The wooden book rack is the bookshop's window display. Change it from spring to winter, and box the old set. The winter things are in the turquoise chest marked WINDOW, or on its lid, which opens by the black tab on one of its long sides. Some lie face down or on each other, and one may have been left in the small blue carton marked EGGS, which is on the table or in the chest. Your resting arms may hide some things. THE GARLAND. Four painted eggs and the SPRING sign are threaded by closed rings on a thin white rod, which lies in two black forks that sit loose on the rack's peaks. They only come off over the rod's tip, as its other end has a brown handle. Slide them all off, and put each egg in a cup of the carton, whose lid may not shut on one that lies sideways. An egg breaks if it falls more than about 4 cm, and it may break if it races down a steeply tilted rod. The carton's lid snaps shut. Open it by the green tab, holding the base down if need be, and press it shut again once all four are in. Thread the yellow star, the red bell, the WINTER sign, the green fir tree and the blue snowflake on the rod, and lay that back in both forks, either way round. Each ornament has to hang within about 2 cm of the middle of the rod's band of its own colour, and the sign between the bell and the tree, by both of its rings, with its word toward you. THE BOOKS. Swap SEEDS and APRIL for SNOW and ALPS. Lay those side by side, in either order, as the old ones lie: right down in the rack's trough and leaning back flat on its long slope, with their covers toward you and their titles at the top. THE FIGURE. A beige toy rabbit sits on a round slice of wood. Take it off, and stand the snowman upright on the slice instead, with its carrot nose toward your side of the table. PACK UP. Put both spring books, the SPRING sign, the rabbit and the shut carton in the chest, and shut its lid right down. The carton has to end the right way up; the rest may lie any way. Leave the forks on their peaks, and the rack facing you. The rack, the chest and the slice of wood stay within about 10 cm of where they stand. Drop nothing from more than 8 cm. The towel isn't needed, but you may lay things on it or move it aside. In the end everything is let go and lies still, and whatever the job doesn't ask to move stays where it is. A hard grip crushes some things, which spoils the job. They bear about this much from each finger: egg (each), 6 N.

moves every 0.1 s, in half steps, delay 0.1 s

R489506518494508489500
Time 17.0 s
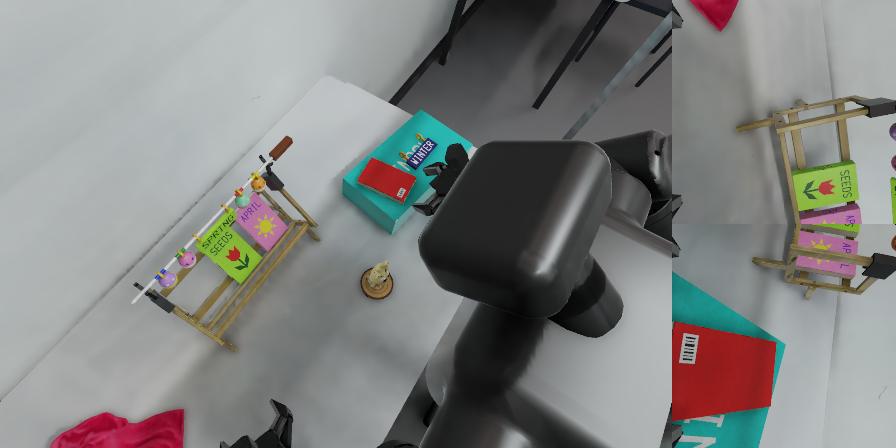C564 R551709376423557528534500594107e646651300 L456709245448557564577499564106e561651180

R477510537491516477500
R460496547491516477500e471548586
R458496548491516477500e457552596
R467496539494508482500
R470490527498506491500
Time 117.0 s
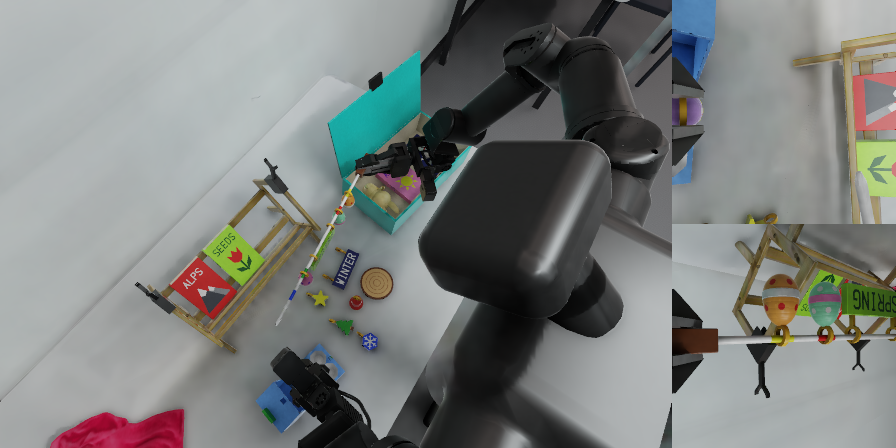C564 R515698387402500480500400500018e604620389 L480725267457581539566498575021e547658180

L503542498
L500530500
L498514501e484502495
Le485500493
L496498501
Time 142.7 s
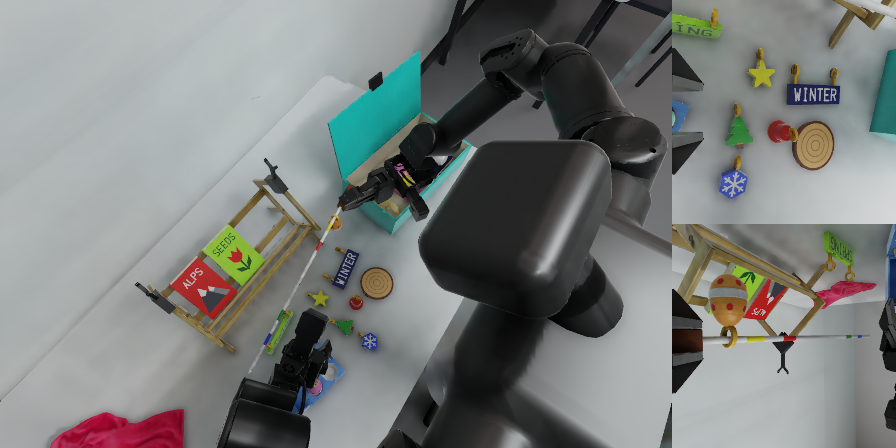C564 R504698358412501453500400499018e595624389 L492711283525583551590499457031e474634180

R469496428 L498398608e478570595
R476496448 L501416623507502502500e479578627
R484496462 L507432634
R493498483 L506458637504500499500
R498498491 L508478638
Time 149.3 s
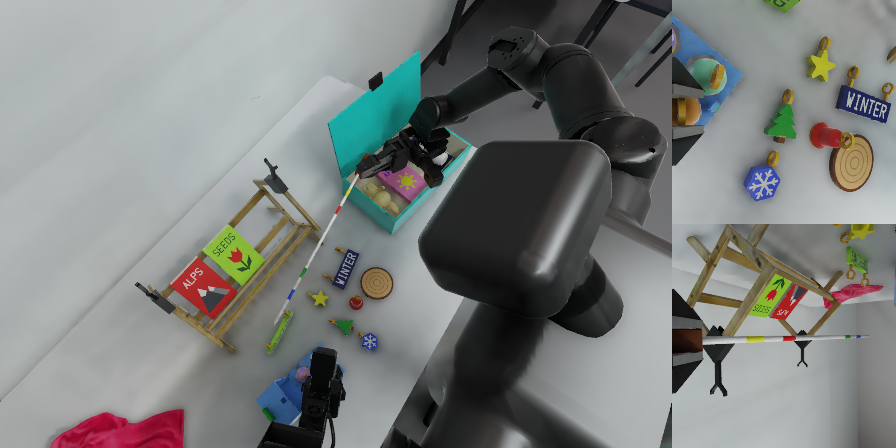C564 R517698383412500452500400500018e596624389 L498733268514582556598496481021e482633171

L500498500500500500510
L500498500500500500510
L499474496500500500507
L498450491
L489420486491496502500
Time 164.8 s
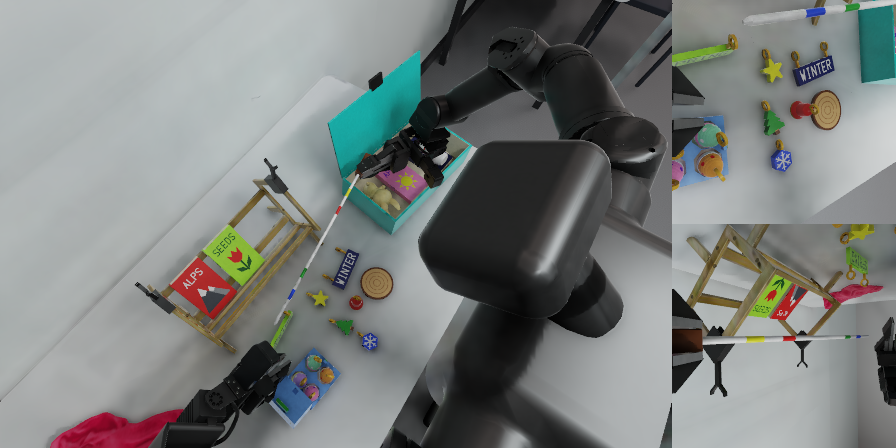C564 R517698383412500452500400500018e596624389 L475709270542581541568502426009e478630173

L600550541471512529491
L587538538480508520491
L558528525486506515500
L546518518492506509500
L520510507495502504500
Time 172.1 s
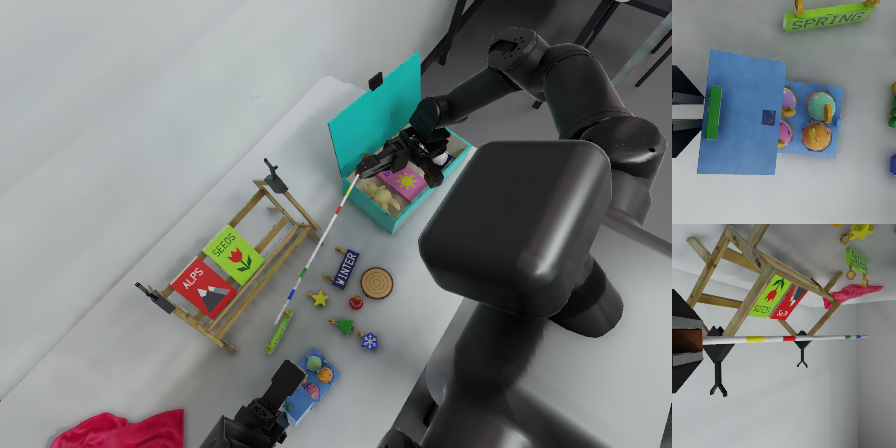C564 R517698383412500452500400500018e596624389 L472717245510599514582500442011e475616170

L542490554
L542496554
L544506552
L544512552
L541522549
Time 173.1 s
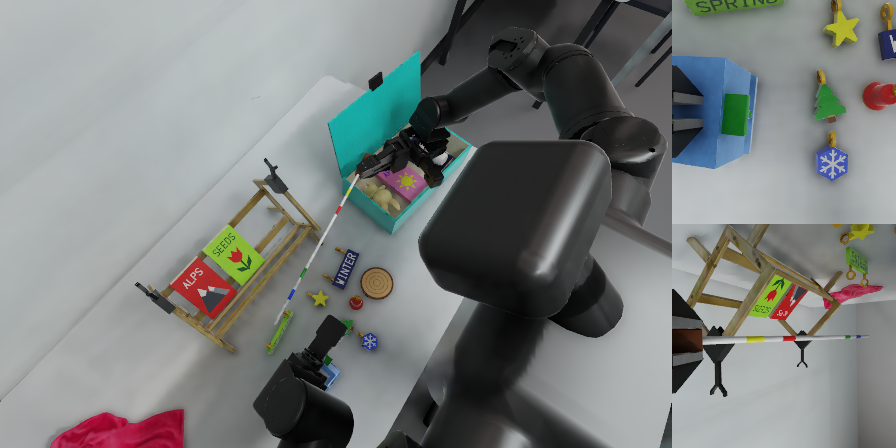C564 R517698383412500452500400500018e596624389 L489723265511598515581500442011e476642184

L496498501e506504495
hold
hold
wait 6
L500508500
L501516502
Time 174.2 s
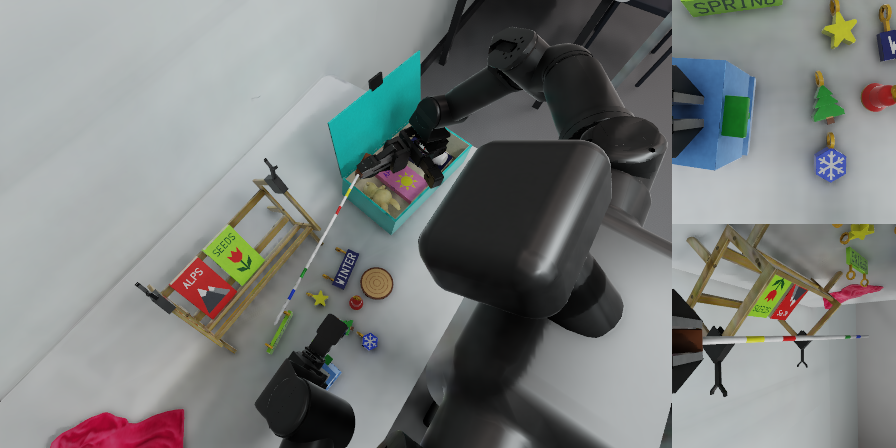C564 R517698383412500452500400500018e596624389 L489723266510598515581500442011e477644184

L502520503
L504520502
L504518502
L503520500
L503514498
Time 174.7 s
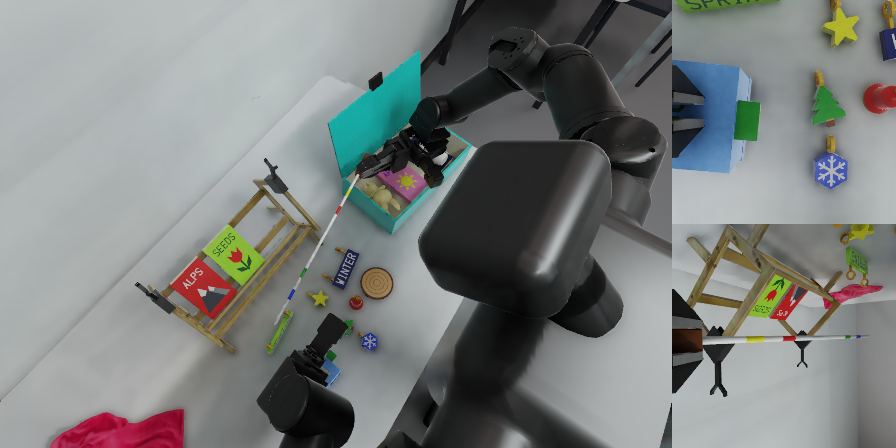C564 R517698383412500452500400500018e596624389 L489727267510598515581501442011e478645185

L503508498
L503506498
L503506498
L503508498
L503508498
L503506498
L503506498
L506484498
L506462498
L538468524522488499509
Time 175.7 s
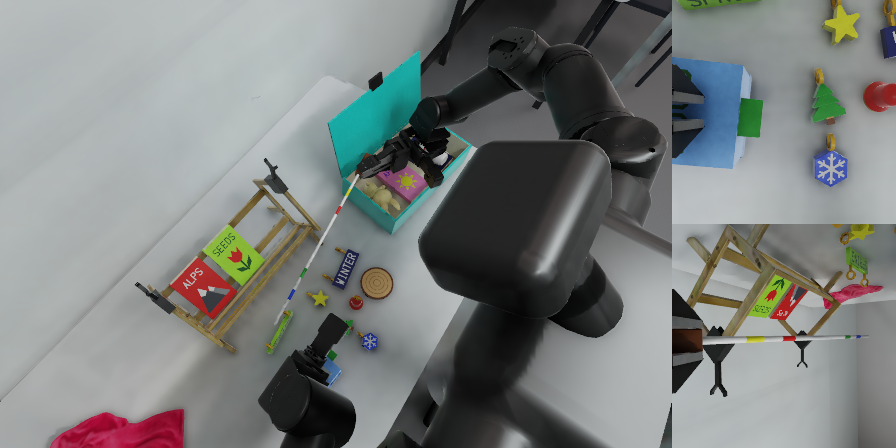C564 R517698383412500452500400500018e596624389 L490725267510598514581500442012e479646185

L570488545540476498510
R486492511 L581508540539462486516
R473486520 L558516542534450482511
R462480526 L517518537524440482513
R463480524 L495516534518436477508
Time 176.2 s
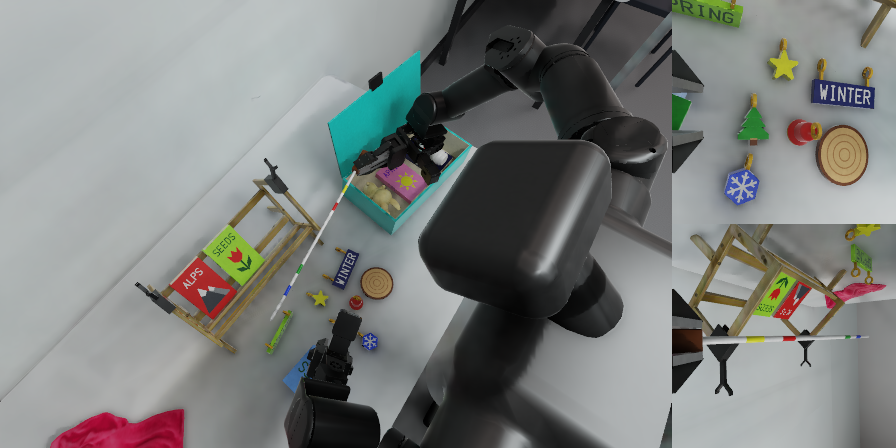C564 R514697386412500452500400500018e594624389 L500723280503588547596511473031e498654178

R473484520 L468514534515434479500
R481488514 L458514534512434479500
R488492507 L453512534509434478510
R494494502 L450510540509432481510
R497496500 L454510549507432482507
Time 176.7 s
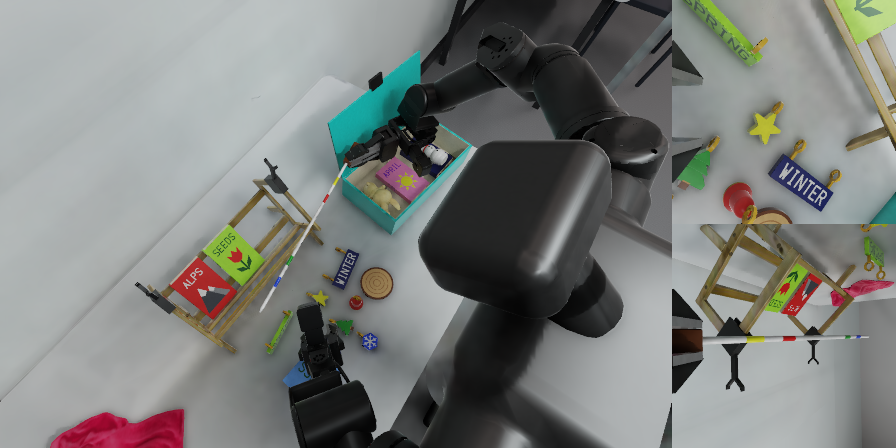C564 R509694389412500452500400500018e590624389 L490726289487583554595495531042e527667189

R497496500 L462514553506432481500
R497498500 L486516572494440489508
L511520586482450493508
L532518583477470499505e443520564
L540518575472480503500e434518559
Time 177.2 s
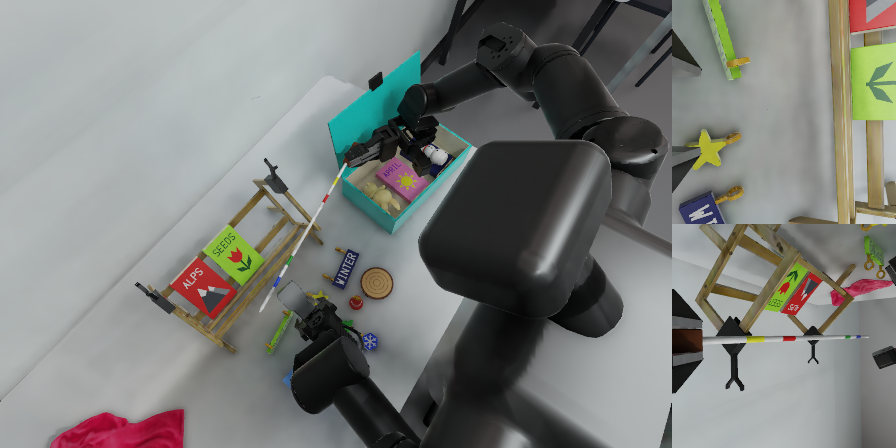C564 R509694389412500452500400500018e590624389 L485730302471587540568490573053e542675215

L541514559475490503500e445512550
L531510542482496503500e458508538
Re508508497 L511502522494500502500
Re508508497 L500500507
R504502502
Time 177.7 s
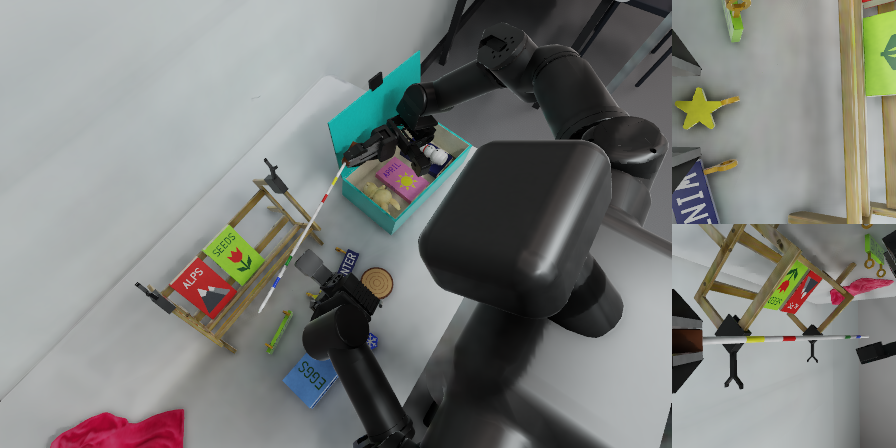C564 R508693389412500452501400500018e591624389 L492733312467591525562501578054e533677223

R503502500
hold
hold
hold
hold
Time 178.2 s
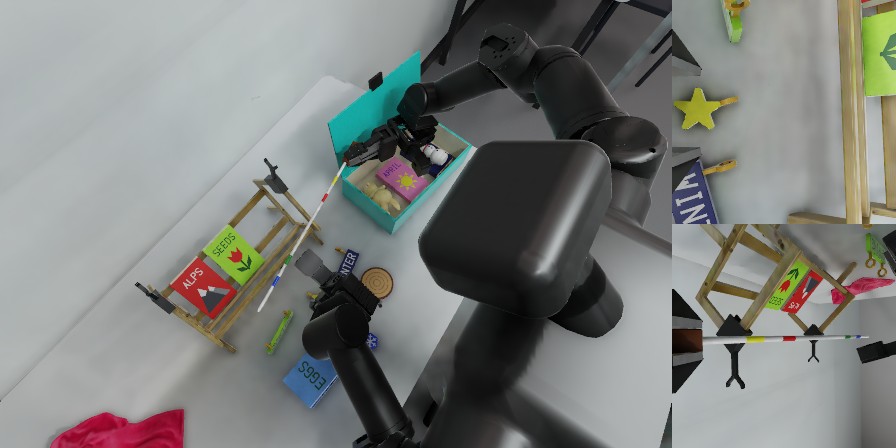C564 R509693389412500452501400500018e591625389 L492733312467591525562501578054e532677223

hold
L497520502
L495540504
L493548500
L492548503e454502489
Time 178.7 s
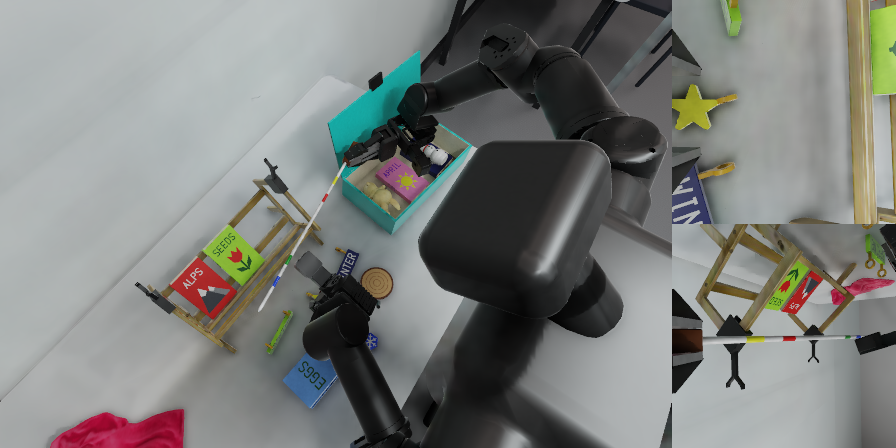C564 R509694389412500452500400500018e591625389 L491738313467591526562501578054e530677223

L494538502e450500490
L489526498
L496512501
L500504503
L498502501500500500478e467498492
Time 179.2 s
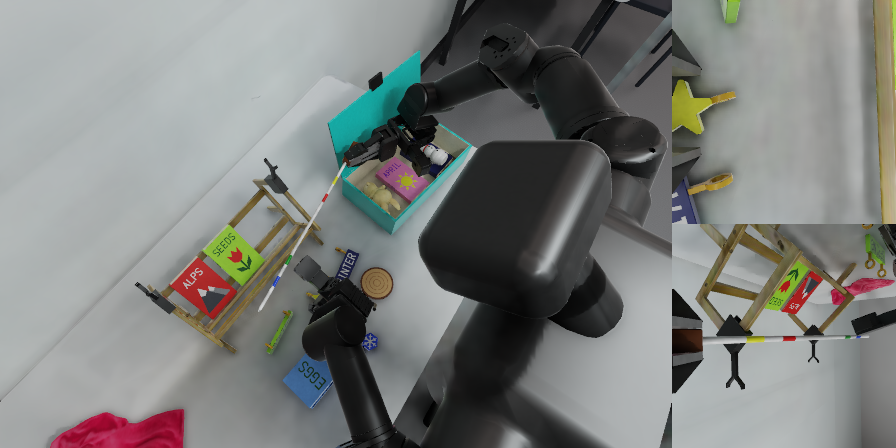C564 R509694389412500452500400500018e591625389 L490745313467591525562501578054e524677221

L498502501500500500478e460498490
L492502499498502504485
L497500500500500503492
L502502499500500500492
L503502498499500498492
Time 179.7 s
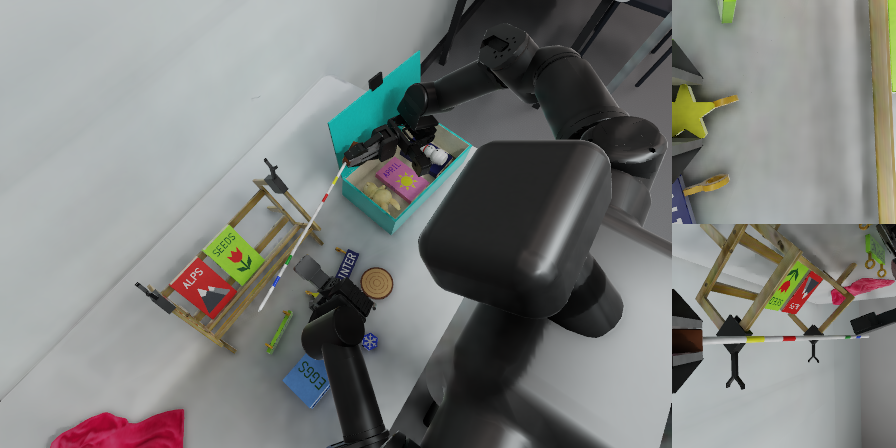C564 R509694389412500452500400500018e591625389 L490745314466591525562502578041e520677220

hold
hold
hold
hold
hold
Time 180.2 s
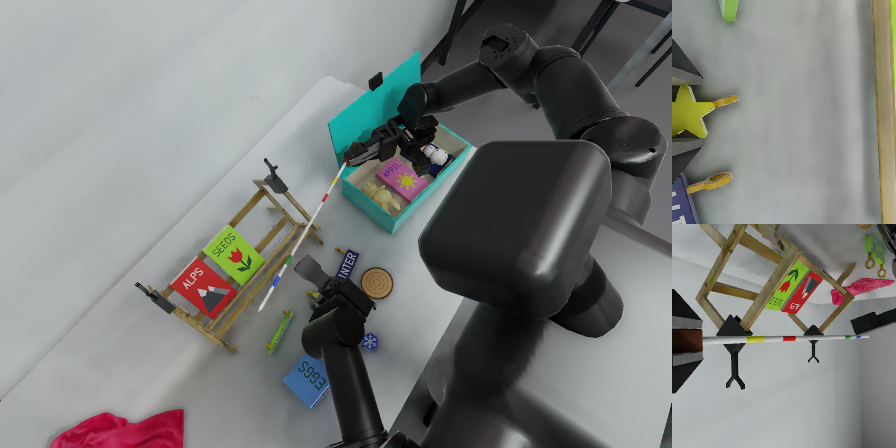C564 R509694389412500452500400500018e591625389 L490745314466591525562502578041e519677220

L499476498
L499450498
L484422485509500513490
L469410465513502525490e481488427
L455416432516502538490e473476389
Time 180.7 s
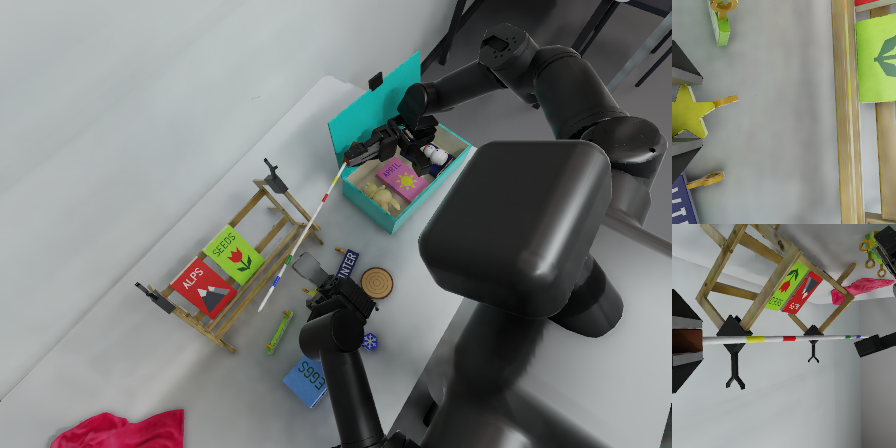C564 R509694389412500452500400500018e591625389 L487734311461588527562504578040e518676215

L443418420522504546490
L445424409521506552490
L445426409520506555490
L452436421523508558490
L456446433525508561490e504448425
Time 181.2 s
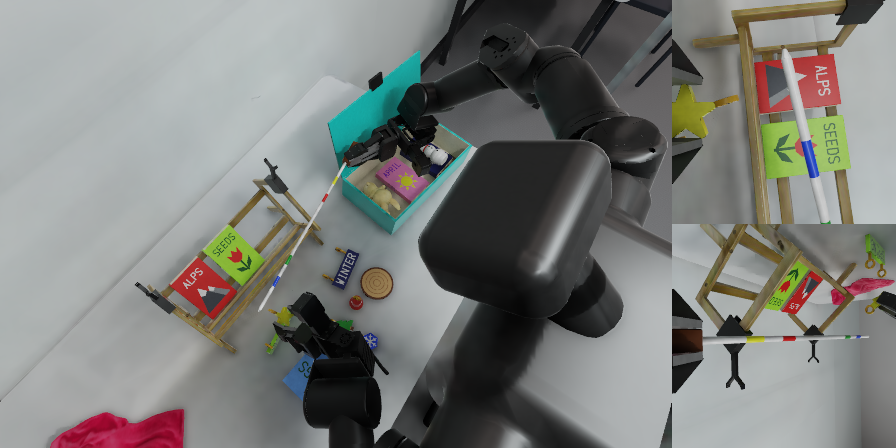C564 R509694389412500452500400500018e591625389 L469711292426551544559517579040e512665186

L465466449524506559490e517476463
L468478459524504559490
L481486491518502549490
L492492516514502537490
L501488532511502519490
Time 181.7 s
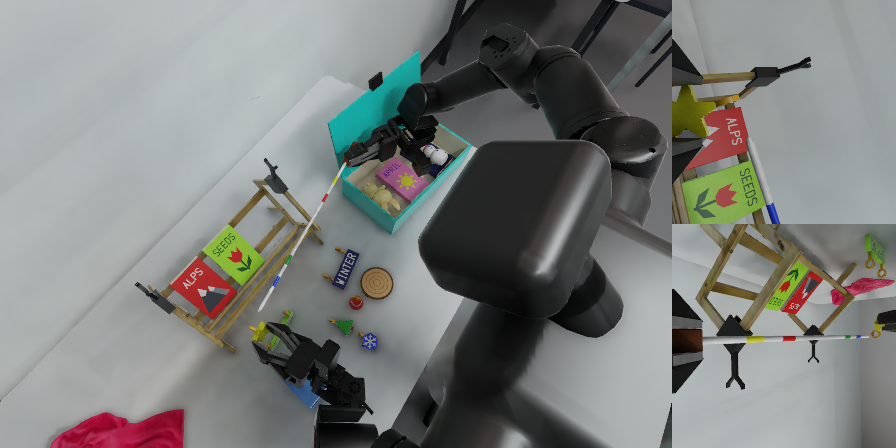C564 R509694389412500452500400500018e591625389 L461702284415498553550529581040e513661179

L507496532
L508494521
L504496509
L500496503
L500496503
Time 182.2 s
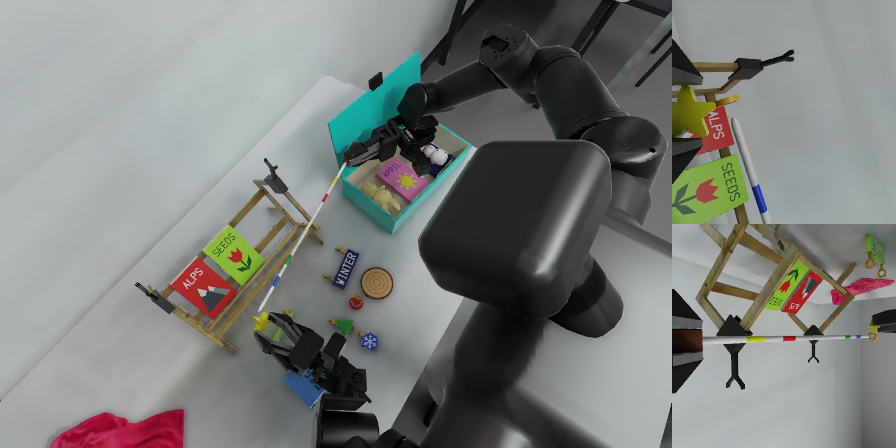C564 R509694389412500452500400500018e591625389 L462701288416492553549529582040e514665185

L500496503
L500496503
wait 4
L501500512
L502502523498500501490
L507502530
L510500530
L516500535
L520502540
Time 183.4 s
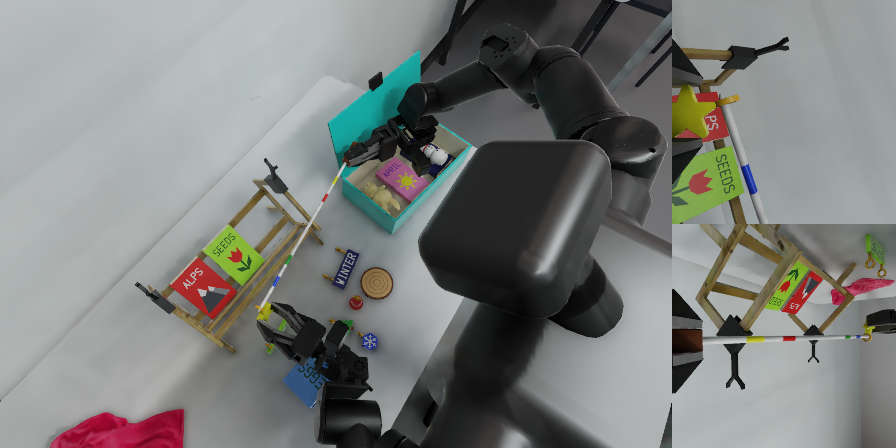C564 R509694389412500452500400500018e591625389 L463700294416492553549530582040e515667189

R488500474 L526502553
R476500451 L532500563
R466498431 L535496568
R464498424 L533496568e532522556
R463498420 L534496569e531520559
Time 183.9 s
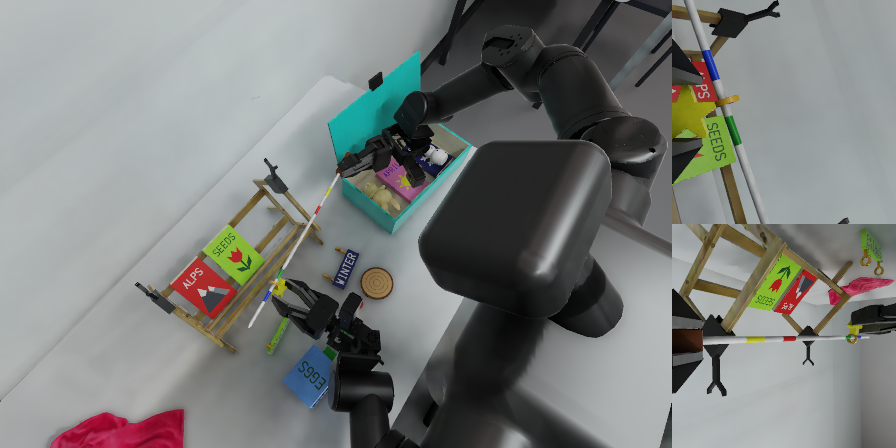C564 R503694379412500452500400499018e593624389 L471701308416492553549530582040e520673200

R465498419 L533498568
R465498419 L534498569
R464498417 L534498569
R465498422 L533496568
R467498425 L531496566e495506564
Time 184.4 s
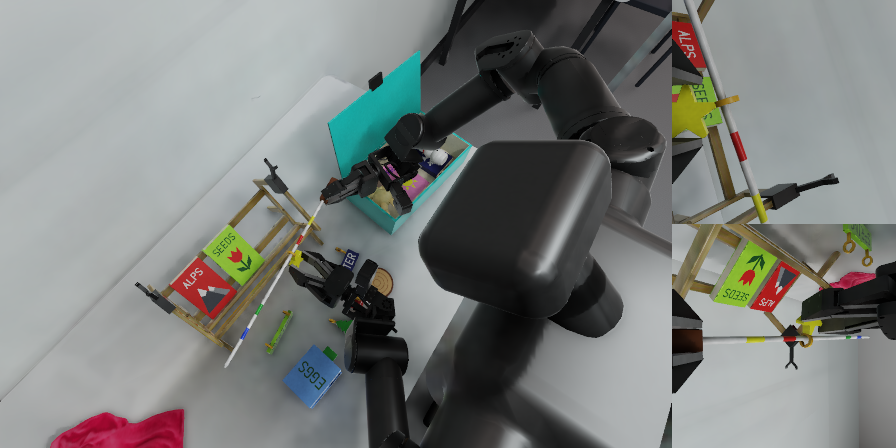C564 R494694360412500453500400499018e593625389 L479701325416492553549530582040e525676214

R477498445 L525500551e485504551
R485498459 L517500540
R491500482 L507502520
R497498490 L502500506
hold
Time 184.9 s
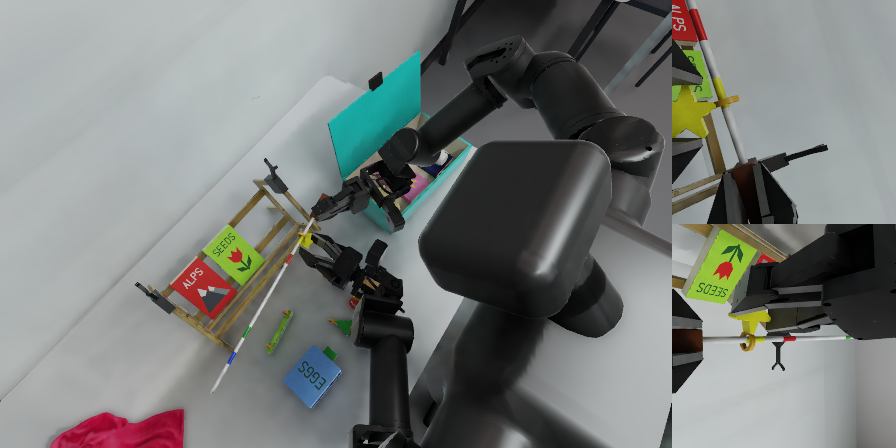C564 R489694350412500452500400500018e590627388 L484701335416492553549530582040e525677224

hold
L502502499500500500514
L503502498500500500512
L521504487500500500509
L538504477e493500483
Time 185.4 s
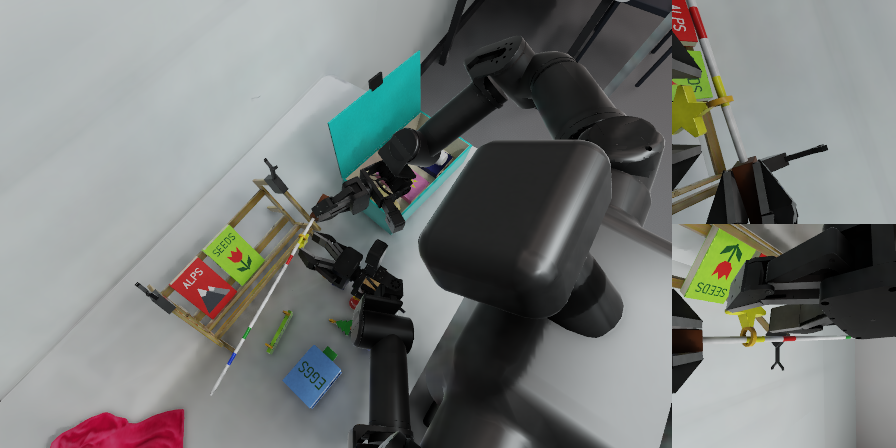C564 R489694350412500452500400500018e590627388 L484701335416491553549530582051e524677222

L540512456490512493500e479496438
L527514443482524489500
R511500524 L507520418474534482500
R523500548 L494524408465544476500
R531500576 L487522405463546477500
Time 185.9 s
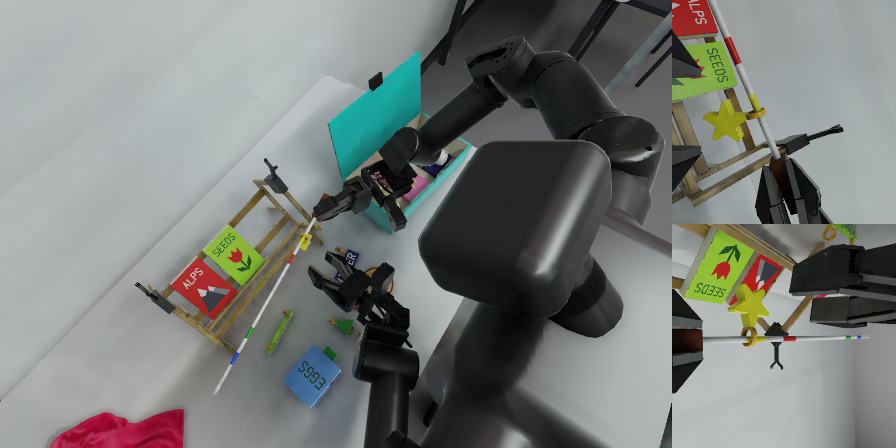C564 R491694352413500452500400501018e591627389 L490704322428510569568534565051e517673204

R536500586 L493522413465546476500
R538500589 L509530431465548476492
R537500587 L518534447465548479492
R537498587 L533540473465546479494
R537498587 L543544491465546479500e462486508
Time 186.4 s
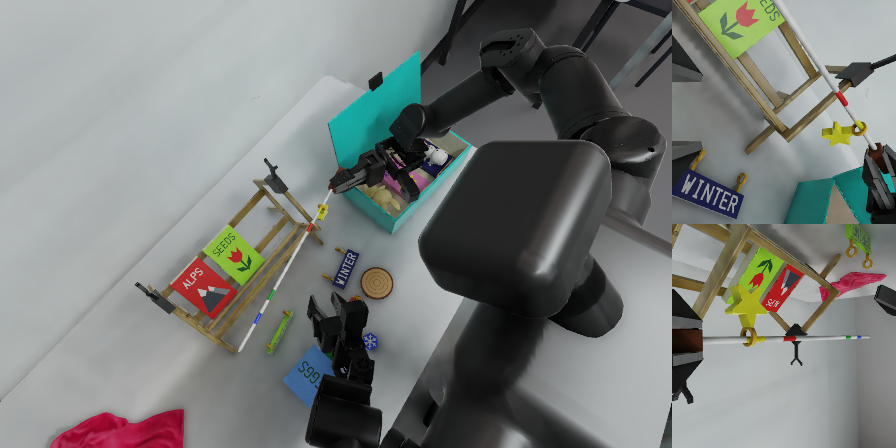C564 R501694372413499452500400501018e594624389 L494714305471549582595528517045e497657181

R534500579 L557548510466546478500e473512535
R528500569 L564554523469544478500
R520500547 L559546529476538481500
R512500533 L546538526478532484500
R503498515 L531526519484522489500
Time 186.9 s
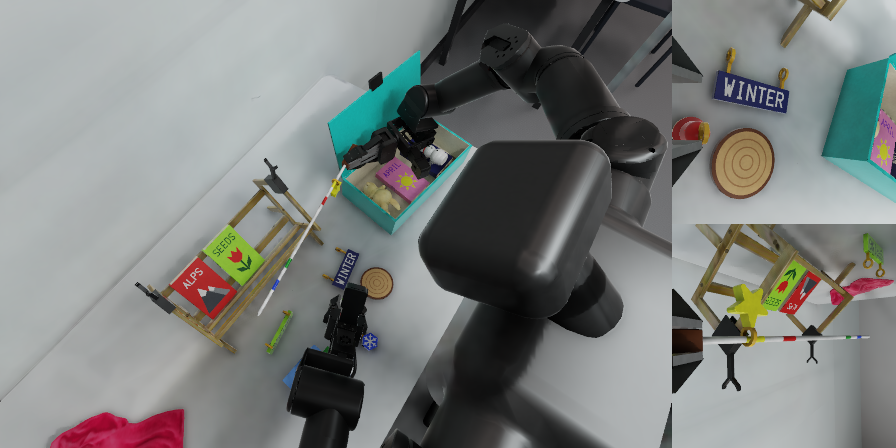C564 R508694388412500452500400500018e592625389 L511727306515573567596506473044e489659190

R501500504 L519514516491514494500
R500498500 L511508504496508498500
R500498503 L502502503
hold
hold
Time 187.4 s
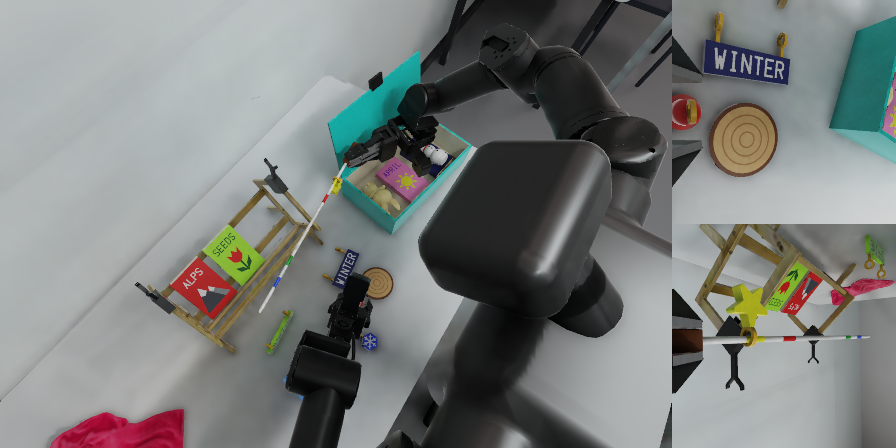C564 R509694389412500452500400500018e591625389 L514730309523576561593500464044e487661198

hold
hold
L502522503
L503540508499498498500
L506548508
L509548508
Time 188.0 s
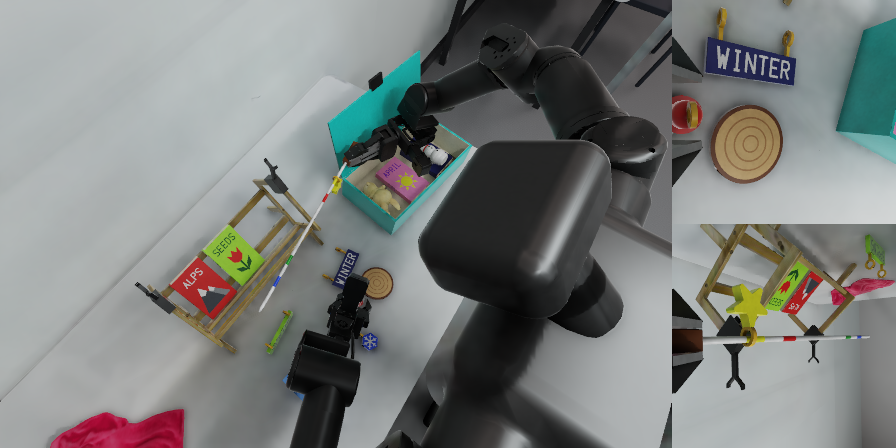C564 R509694389412500452500400500018e591625389 L514735310523576561593500464044e488662199

L508540504500498500500
L507528502
L506514501499498498473
L506506501499500498473
L503502500500500500483
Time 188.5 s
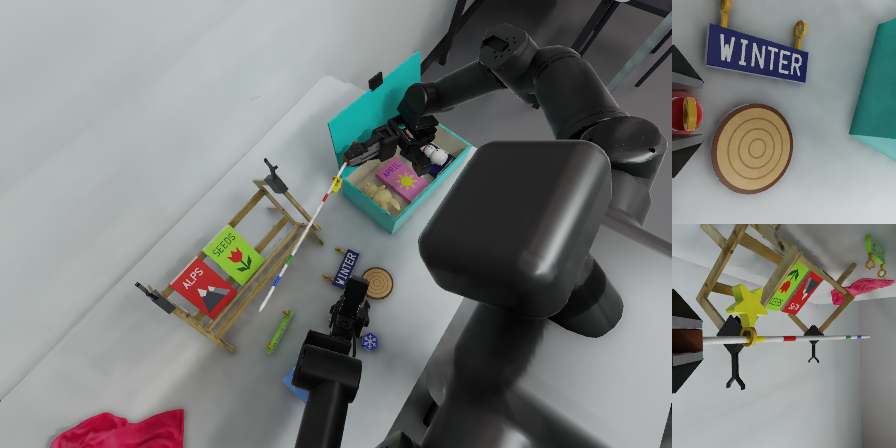C564 R509694389412500452500400500018e591625389 L515742311522576561594500465030e490665201

L502502499500500500492
L502502499500500500492
L502502499500500500492
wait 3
L500478497
L500452497
L477426485
L453416470
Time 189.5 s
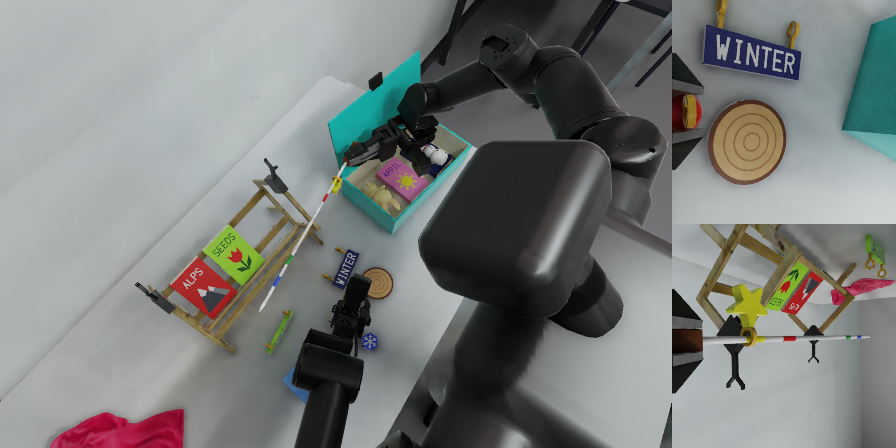C564 R509694389412500452500400500018e591625389 L515736310523576561594500465026e489662199

L423424450501502502490
L408432436
L396438430
L396436430501502504490e473412430
L398438429e480408435
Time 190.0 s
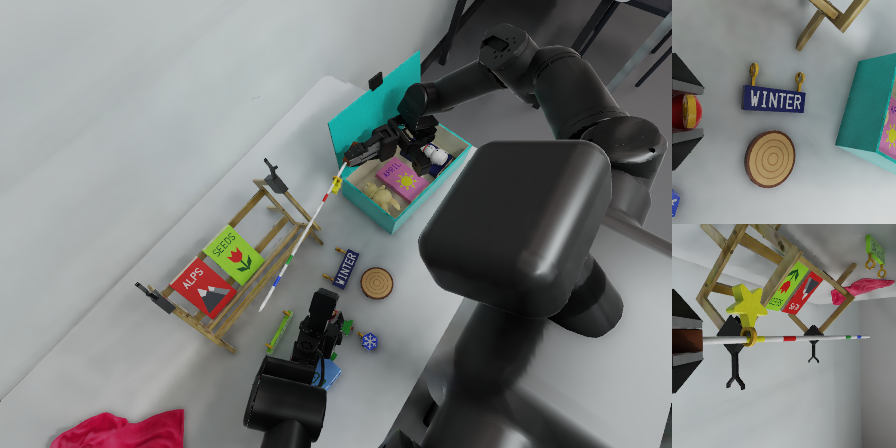C564 R509694389412500452500400500018e591625389 L496718296525575561593499463026e479645184

L401440426498502501490
L399442430
L391442433500502503490
L390456465501506504490
L386472494501508504490
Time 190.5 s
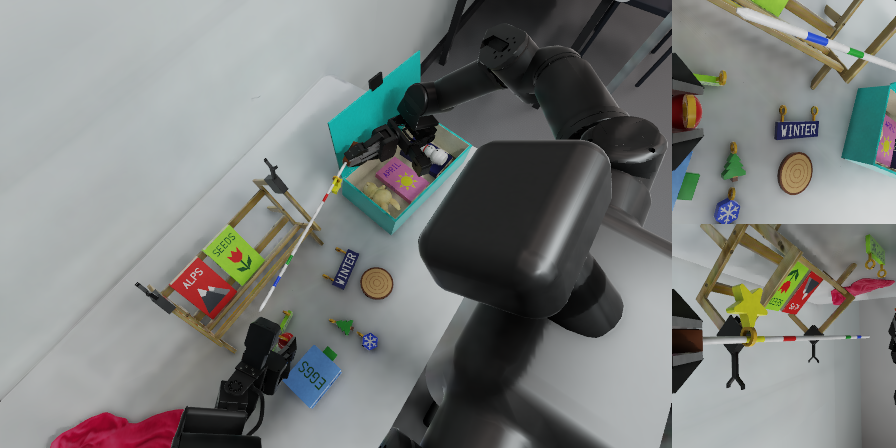C564 R509694389412500452500400500018e591625389 L472704279527575560592499460026e475624173

L426484542502504503490
L464494569502502503490
L500492564
L508492544e502538523
L508494521e504522509
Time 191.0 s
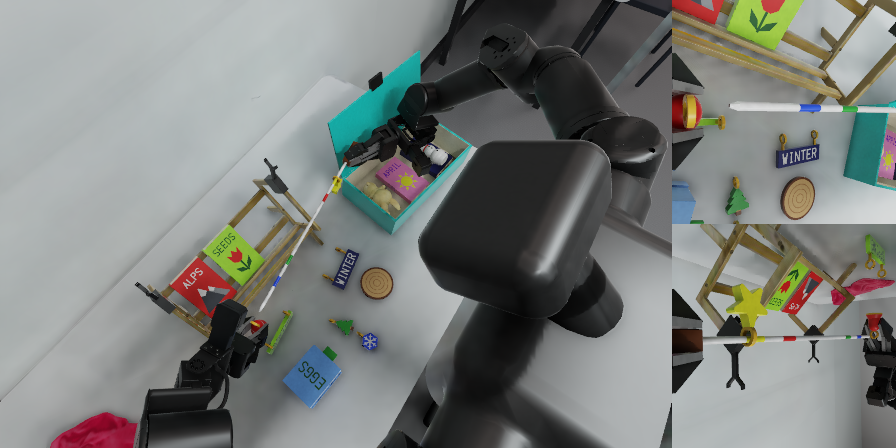C564 R509694389412500452500400500018e591625389 L460702288528576559590500457026e473632179

L507496510
hold
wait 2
L501494512
L505492524
L509492533
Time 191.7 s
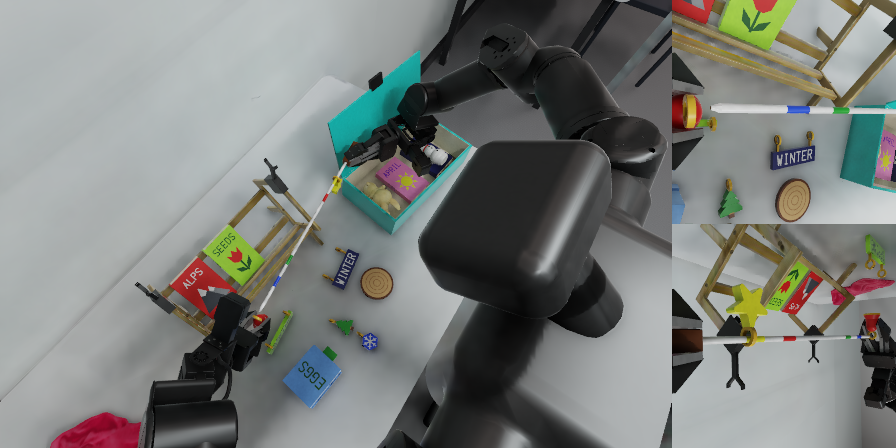C564 R509694389412500452500400500018e591625389 L461702291528576559590500457026e473635182

L514494532
L520494540
L520494547
R488500474 L528494561
R475500449 L532494571
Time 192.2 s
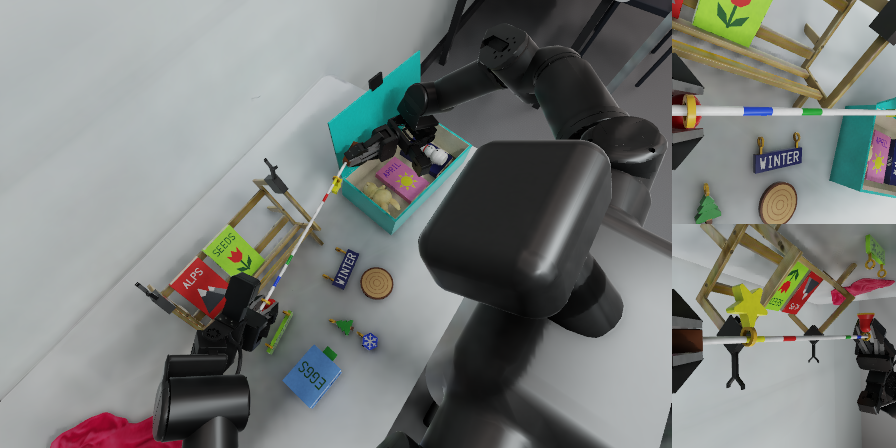C564 R508694389412500452500400500018e591625389 L465702300528576559590500457026e472641189

R468496429 L537492574
R464496424 L535492574
R465496422 L535492574
R465498422 L535492574
R468500427 L533494572e508534571
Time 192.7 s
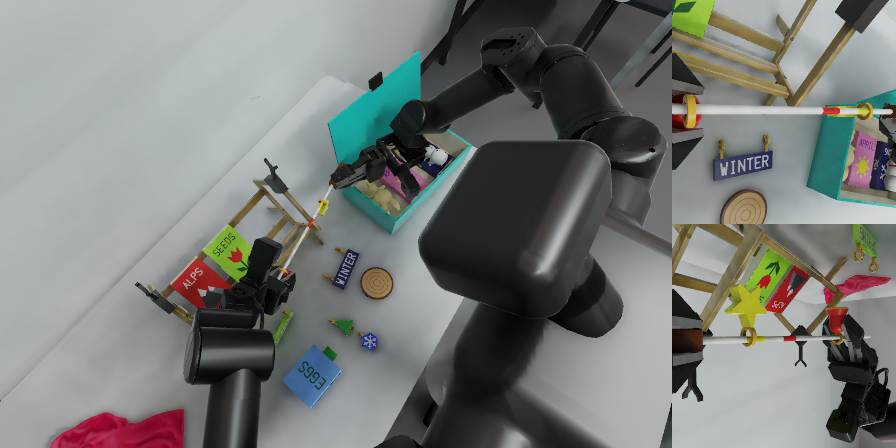C564 R499694371412500452500400499018e594624389 L474701317528576559590500457026e471650204

R469500428 L532494571e511530572
R477500445 L530496555
R484498462 L518498539
R493500483 L506500518
R498500491 L502500506
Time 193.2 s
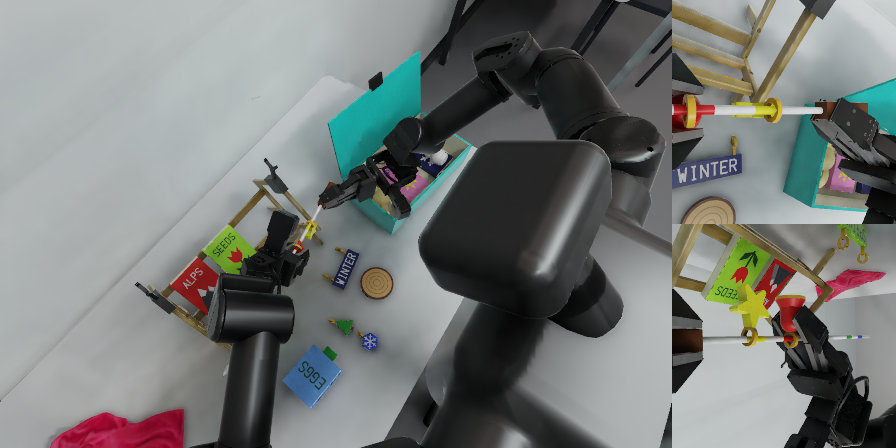C564 R493694358412500452500400500018e592625389 L480701330529575559590500456026e473656217

L497500502
hold
hold
hold
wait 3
L500498500500500500514
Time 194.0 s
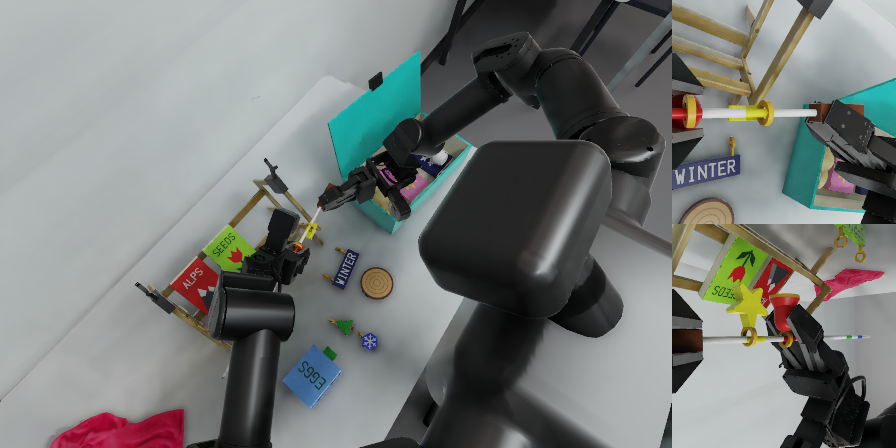C564 R493694357412500452500400500018e592626389 L480701331528575559590500456026e473656217

L499498498500500500512
L494480485500500500509
L487464472
L479450461
L477446455
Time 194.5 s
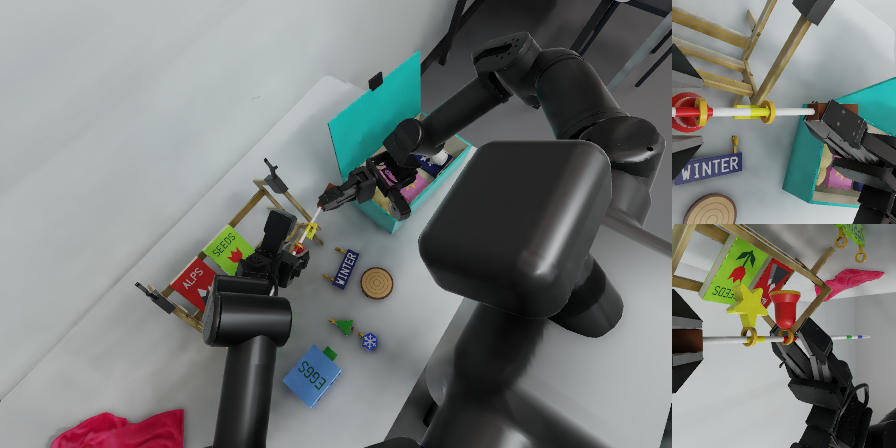C564 R493694357412500452500400500018e593626389 L479696327529575559590500456037e472654215

R512500526 L503450470500500503500
R524500549 L531458487501498504500
R533502575 L582474517505498506513
R536500583 L615492535505498506513
R537500587 L626534536504502502508
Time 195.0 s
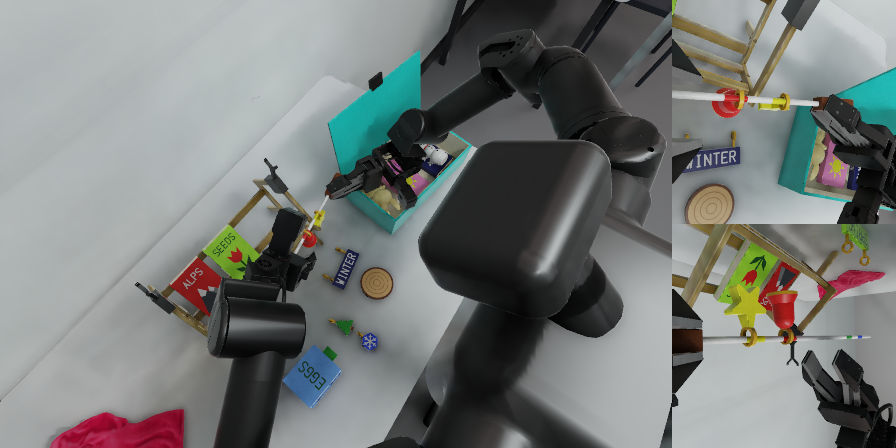C564 R499694367412499452500400501018e594625389 L486687325522576561591506459044e472655213

R538500586 L607570533502500503500
R534502577 L576610516
R528502569 L556626508499502498500
R520500547 L530636497
R514502532 L525634494
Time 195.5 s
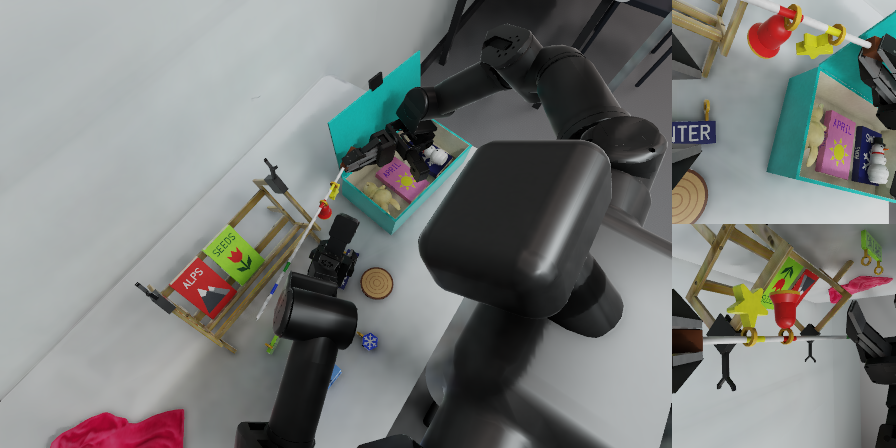C564 R508694386412500452500400500018e592624389 L504708332519575564591511460049e484665219

R505500514 L516614495
R501500504 L514594495
L510564497
L509544496
L506520498
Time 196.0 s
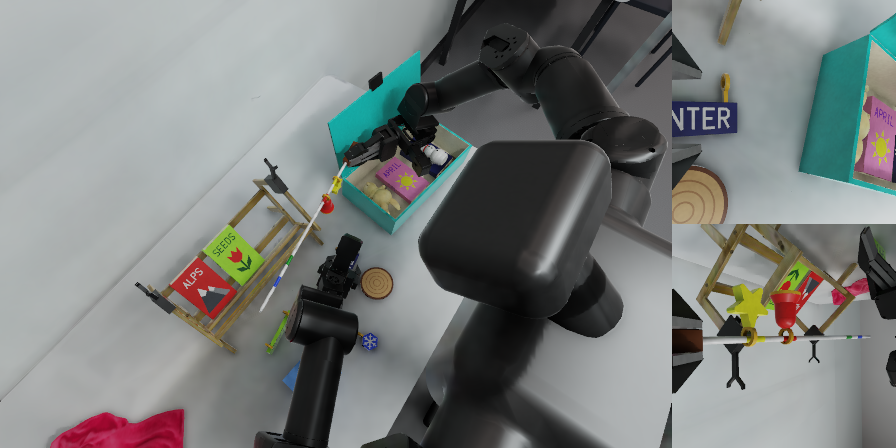C564 R509694389412500452500400500018e592625389 L507731332520575563591509460049e490668218

L505508496e512506496
Le509504496
L506502498
hold
hold
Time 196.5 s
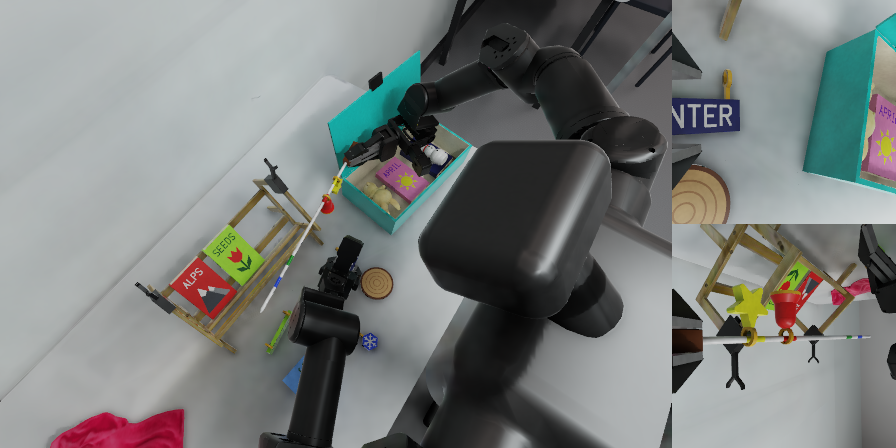C564 R509694389412500452500400500018e591625389 L508733332520576562591509460049e491669218

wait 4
L501520504
L502540509
L502550509
L503550510501498502500
L503538508
